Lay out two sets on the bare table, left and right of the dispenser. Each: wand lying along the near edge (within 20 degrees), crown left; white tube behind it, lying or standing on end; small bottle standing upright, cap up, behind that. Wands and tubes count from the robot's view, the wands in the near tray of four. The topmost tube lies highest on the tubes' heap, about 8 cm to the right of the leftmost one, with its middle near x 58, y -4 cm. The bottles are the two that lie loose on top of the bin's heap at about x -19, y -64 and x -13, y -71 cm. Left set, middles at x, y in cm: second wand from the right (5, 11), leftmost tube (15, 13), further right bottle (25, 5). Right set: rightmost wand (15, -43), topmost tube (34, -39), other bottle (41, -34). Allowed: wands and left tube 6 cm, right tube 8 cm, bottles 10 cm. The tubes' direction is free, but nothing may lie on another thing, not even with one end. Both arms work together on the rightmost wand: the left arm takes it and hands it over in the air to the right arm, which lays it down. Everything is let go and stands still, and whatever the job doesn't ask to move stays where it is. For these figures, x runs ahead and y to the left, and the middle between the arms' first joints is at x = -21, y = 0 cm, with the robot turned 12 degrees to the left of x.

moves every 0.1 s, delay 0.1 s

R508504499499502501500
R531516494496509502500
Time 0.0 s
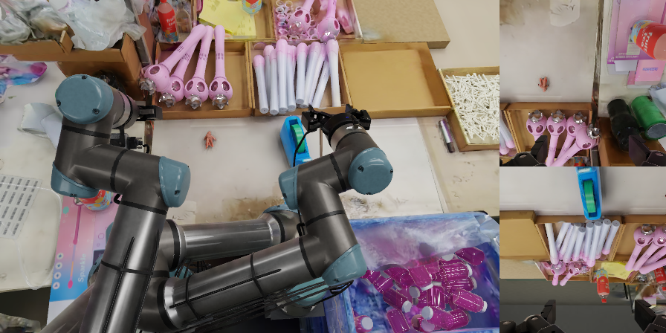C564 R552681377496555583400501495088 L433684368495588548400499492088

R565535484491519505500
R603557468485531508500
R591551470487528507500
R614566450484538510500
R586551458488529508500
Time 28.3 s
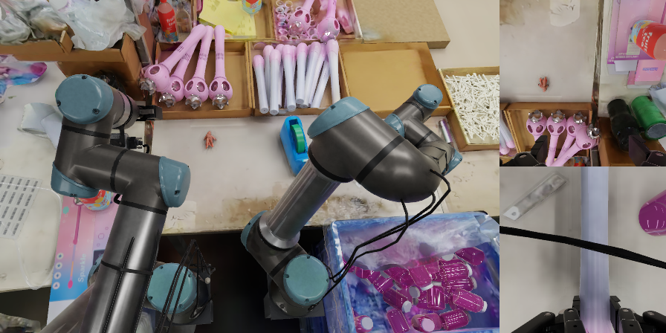C564 R631779400502600500494500600035 L433684368495588548400499492088

R500516500
R499511500
R499508500500500500522
R499506500500500500522
R499504500500500500522
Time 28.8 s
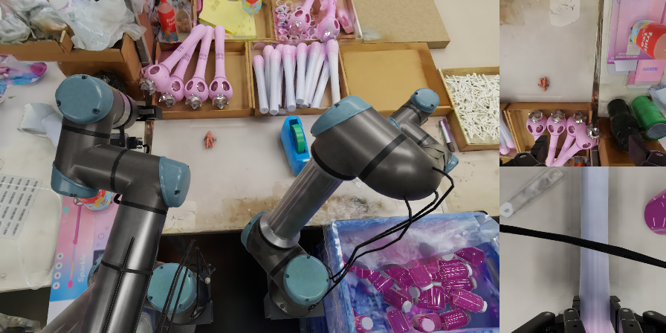C564 R631783400502600500494500600035 L433684368495588548400499492088

R499503500500500500522
R499490500500500500522
R499477500500500500506
R502457496500500500508
R506439493500501500508
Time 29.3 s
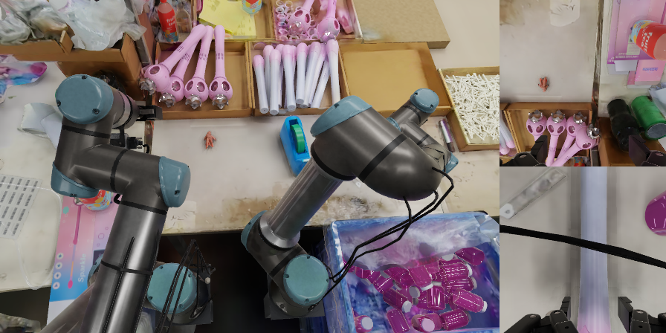C564 R631782400502600500494500600056 L433684368495588548400499492088

R515431481501502500508
R524429469502503499508
R532433458503504499500
R537438449503505499500
R541442444504506499500
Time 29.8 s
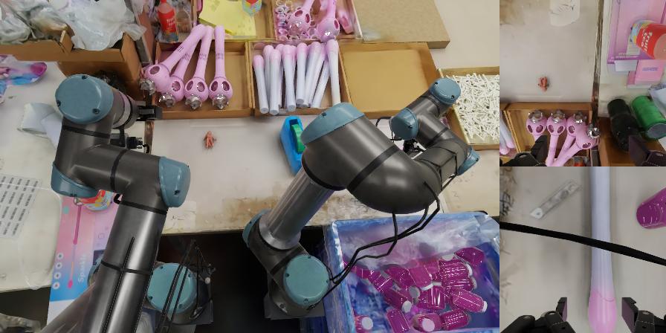C564 R636763393503600501497499600065 L433684368495588548400499492088

R543444441504506499500
R533458454503505499500
R534458454503505499500
R534458452503505499500
R538455448503505499500
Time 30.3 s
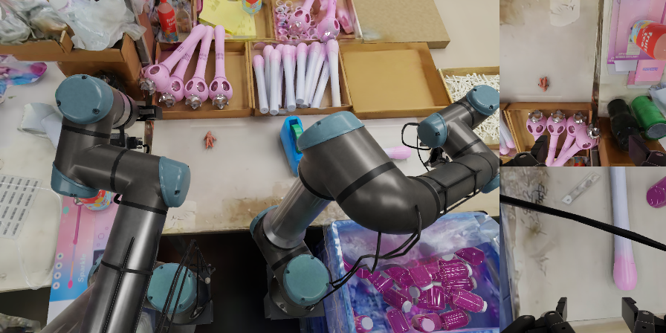C564 R647748378504600505503495600065 L433684368495588548400499492088

R541452444503505499500
R538455448503505499500
R534459453503504499500
R524470467502503500500
R515480479
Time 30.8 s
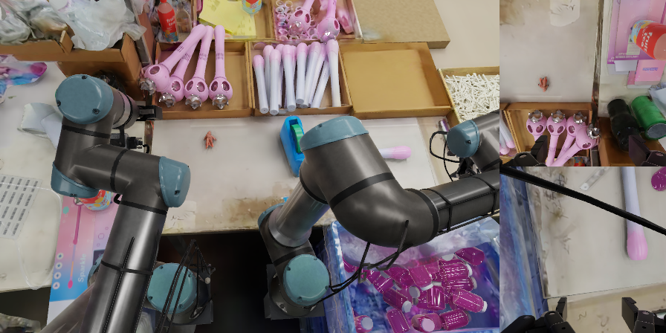C564 R658735363505600508508492599065 L433684368495588548400499492088

R509488488
R504493494
R502496497
R501498499
hold
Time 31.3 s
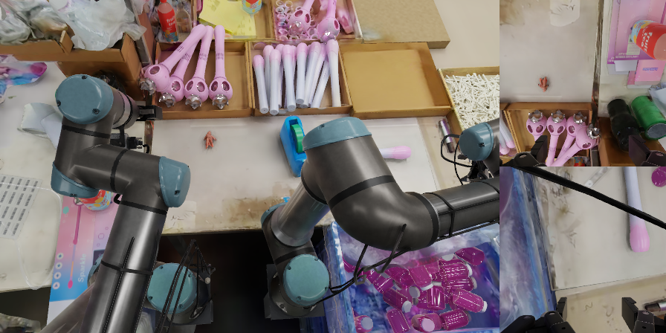C564 R661731358504600508509491599065 L433684368495588548400499492088

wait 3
R504505495501501499500
R514517477501502499500
R528534449503505498500
R541553415504508497500
R547571382505511495500
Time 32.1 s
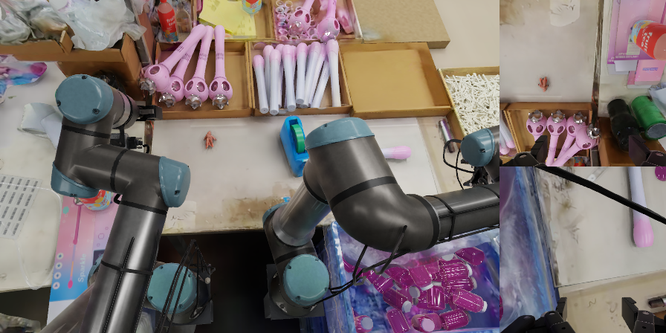C564 R665734353506599510511490599065 L433684368495588548400499492088

R537560399504509496500
R531568381504510495500
R519550411503508496500
R513558392503509495500
R503564377503511493500
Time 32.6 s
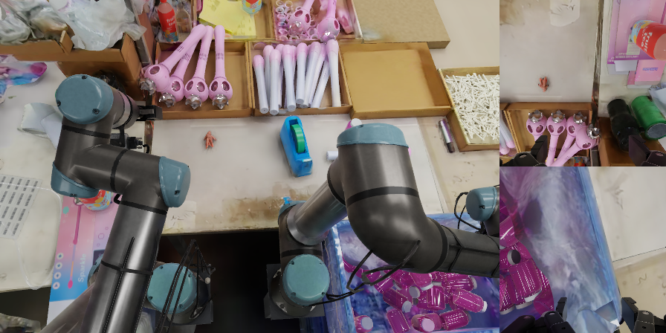C564 R677754319512598513520484597065 L433684368495588548400499492088

R500552399502509494500
R490555391502510493500
R482551396501510493500
R477547403501509494500
R478538422501508495500
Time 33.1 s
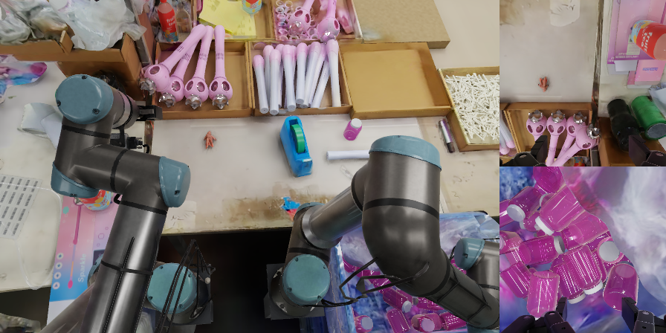C564 R676768290520597514528481594065 L433684368495588548400499492088

R483526447501505497500
R489516469500503498500
R493509484
R496506493
R497504497
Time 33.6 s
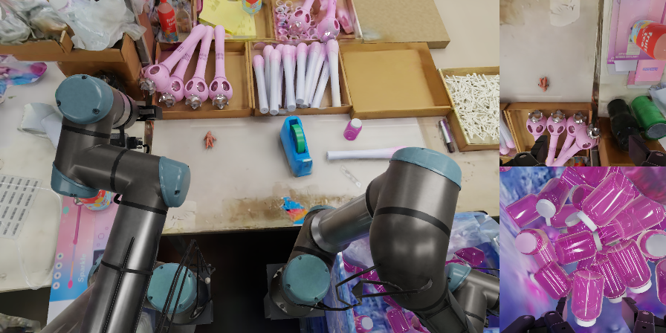C564 R672776274524596513532479592064 L433684368495588548400499492088

R498503499
R499502499
hold
hold
hold
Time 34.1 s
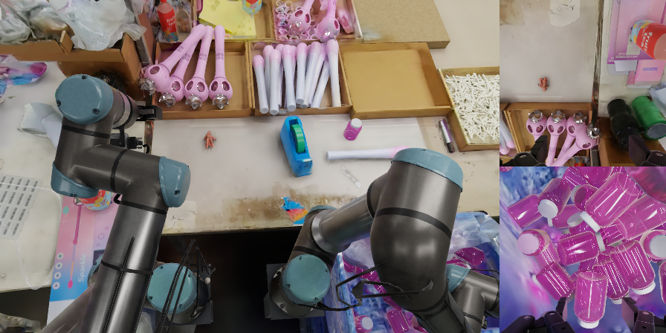C564 R672777273524596513532480592064 L433684368495588548400499492088

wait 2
R501505502500502500500
R503510503
R504515503500504500500
R505519504500505500500
R505521504500505500500
R505521505500505500500
R505522505500504500500
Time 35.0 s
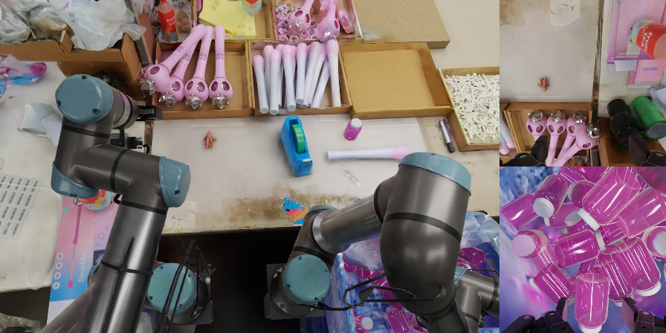C564 R673781274525596512536480591064 L433684368495588548400499492088

R505522505500503500500
R505522504
R505522504
R506522504
R506522504
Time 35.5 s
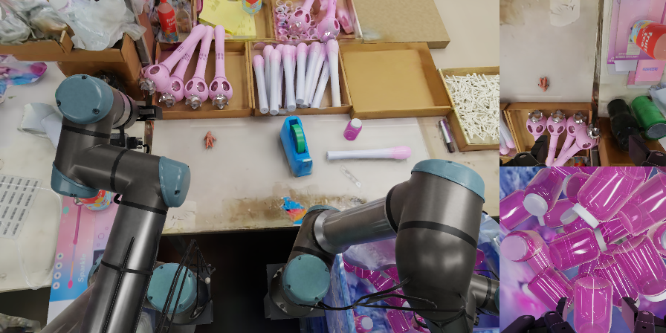C564 R674788275525596511539480590064 L433684368495588548400499492088

R506522503
R506522503
R506520503
R506519502
R505513502
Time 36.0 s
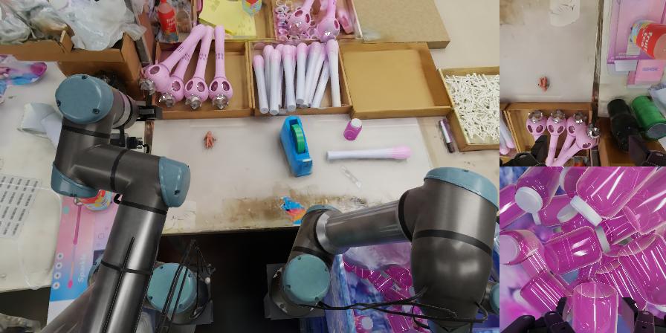C564 R676794276525596511539480590064 L433684368495588548400499492088

R503509501
R502504501500501500460
R501501501500501500460
R501499500500501500460
R500498500
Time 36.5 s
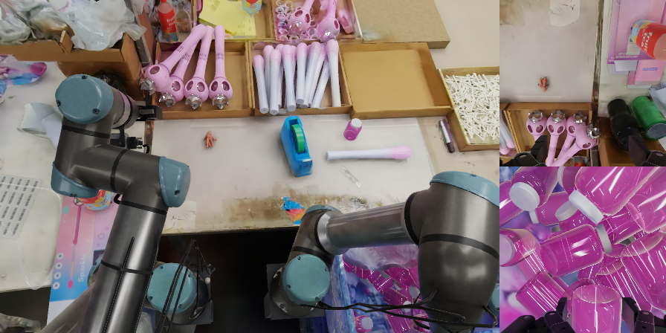C564 R677797276525596511539480590060 L433684368495588548400499492088

R500497500500500499460
R500497500500500499460
R498484501500500499460
R496471501500500500460
R493450502
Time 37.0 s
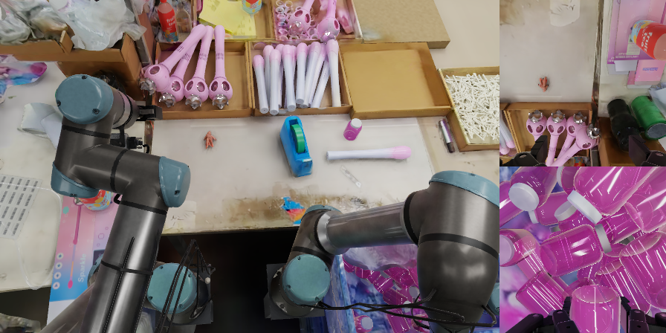C564 R677796276525596511540479589053 L433684368495588548400499492088

R491433503
R488421509500498499490
R485414515501495499490
R481417530501490498490
R478422544502484497490
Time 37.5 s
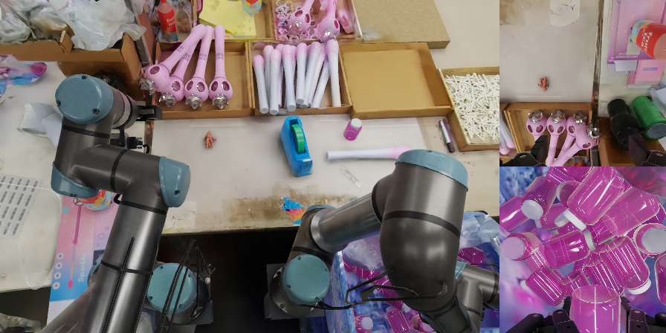C564 R674777278525596511538479590053 L433684368495588548400499492088

R482443538502486497490
R480449547502483497490
R478452553502480497490
R476450562503477496490
R473447569503474496490
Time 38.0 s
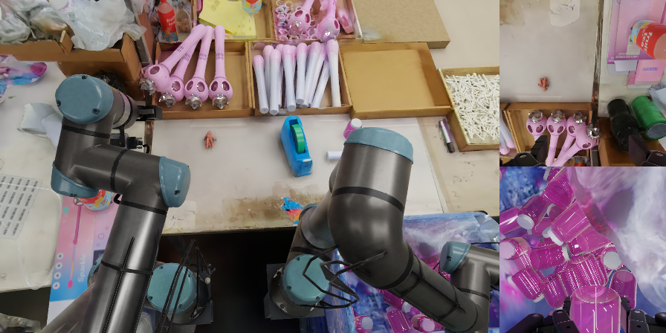C564 R667759291525595518523477595053 L433684368495588548400499492088

R479459555502479496490
R478458556502478496490
R477457558502478496490
R475452564503475496490
R473448570503473496490
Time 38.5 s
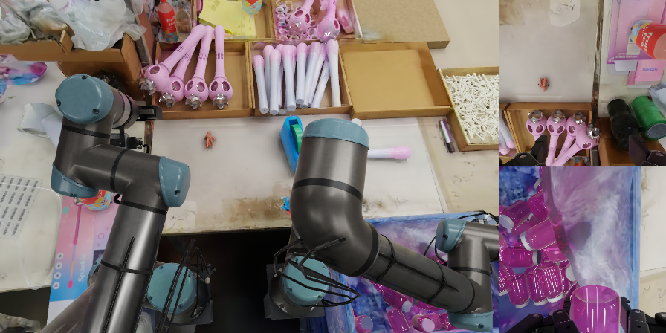C564 R660744311523594527497474596053 L433684368495588548400499492088

R478459555503479496490
R477458556503478496490
R477457558503478496490
R475452564503475496490
R473448570503473496490
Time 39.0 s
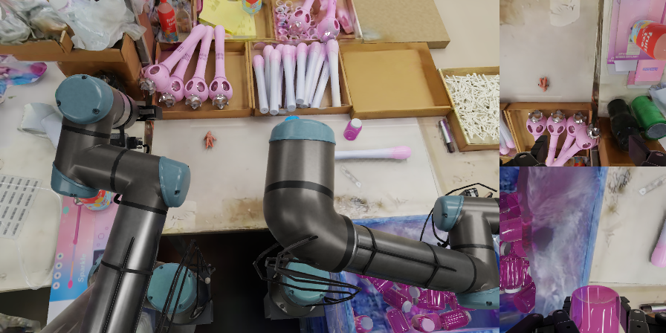C564 R653733327519592534475471592053 L433684368495588548400499492088

R478459555502479497490
R477458556502479496490
R477457557503479496490
R477458555503479496490
R478460553503480497490
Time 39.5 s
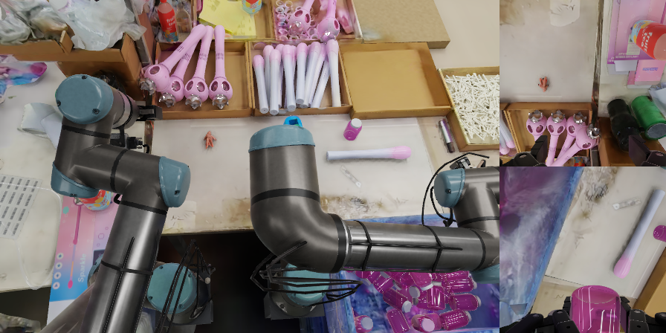C564 R646720345514591540453470583053 L433684368495588548400499492088

R484470539502485498490
R489480526501490498490
R494489515501495499490
R497494507
R498497504
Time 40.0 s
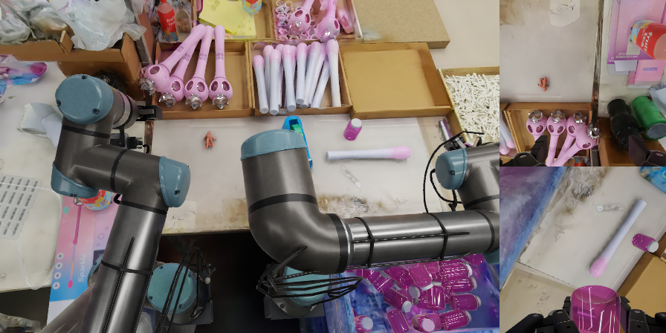C564 R642712356510590543441470575053 L433684368495588548400499492088

R499498502
hold
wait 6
L503502502499501500500
L511509507495505499500
L524520516488511498500
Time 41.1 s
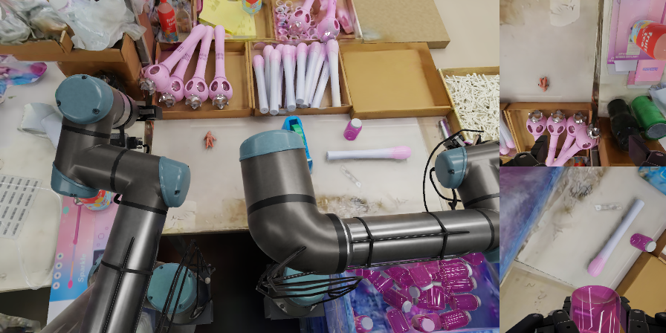C564 R642711356510589544440470574052 L433684368495588548400499493088

L540533525481519496500
L554546533475526493500
L567558540469531489500
L577568544466535484500
L583576547464536479500
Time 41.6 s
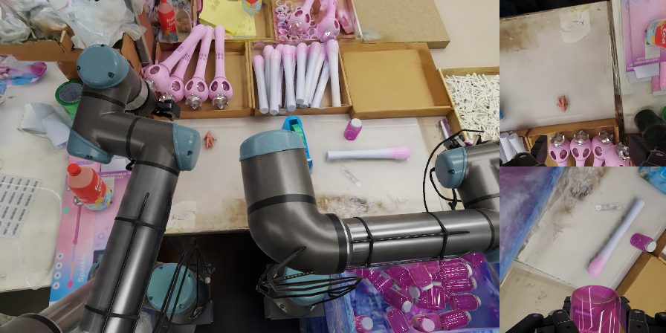C564 R642711356510589544441470575052 L446694376508595529401504513088

L586581548464536473500
L585584549465533469500
L581584548468529466500
L575581547471524464500
L566576545475518465500
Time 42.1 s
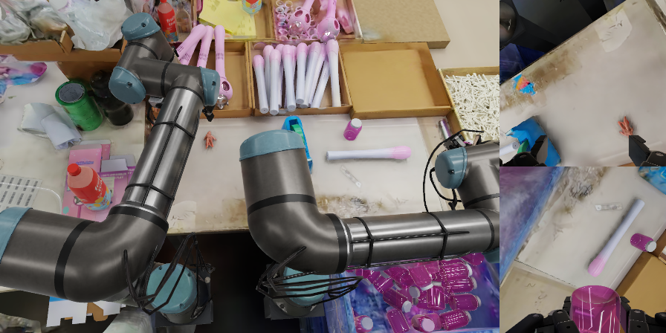C564 R642711356510589544441470575052 L471718390537592485417540539088

L556568541480513467500
L544558535484508472500
L531543527489505479500
L519529518493503487500
L511517510496501492500
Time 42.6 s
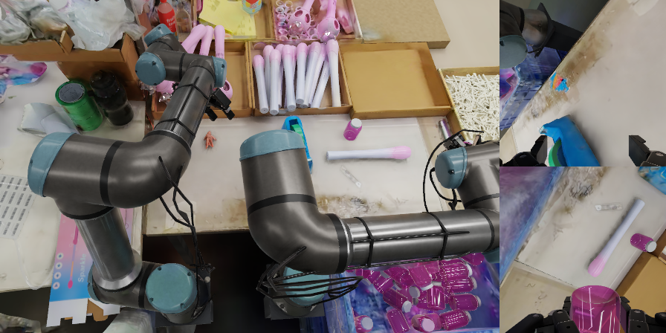C564 R642711356510589544441470575052 L487738401559571461440570538088

L506509505498501496500
L503504503
L501502502
hold
hold
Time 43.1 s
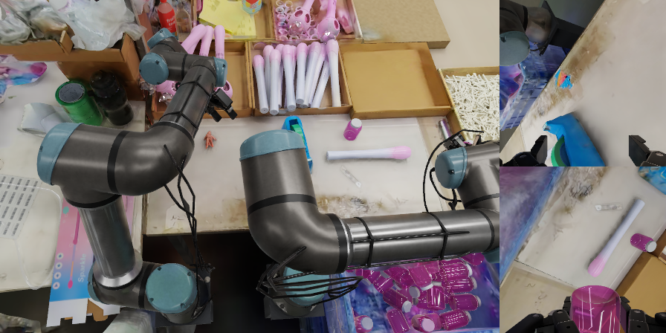C564 R642711356510589544441470575052 L489741403562567459444574537088

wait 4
R496503506500497500490
R485513524501489498490
R466527549504477496490
R439544578507463494490
R407559602510450491490
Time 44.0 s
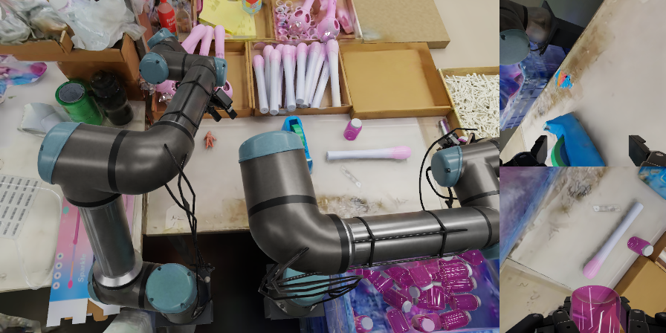C564 R638714361507589546434470569052 L489741403562567459444574537088

R418550585509457493490
R389559592512449491490
R413543565509462494490
R379553571513452492490
R404540552510463494490
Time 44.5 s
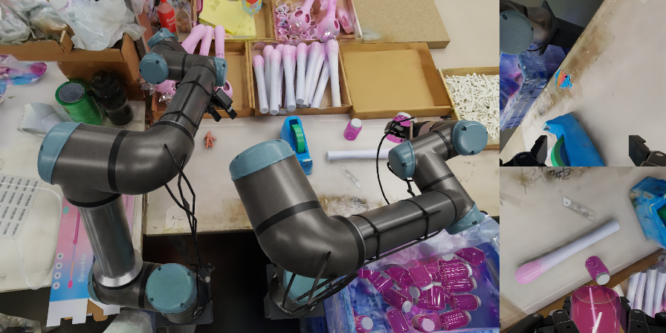C564 R612729388490584554408471528052 L489741403562567459444574537088

R366550554514452492490
R394538538511463494490
R357546535515453493490
R388535523512464495490
R355541514516455495490
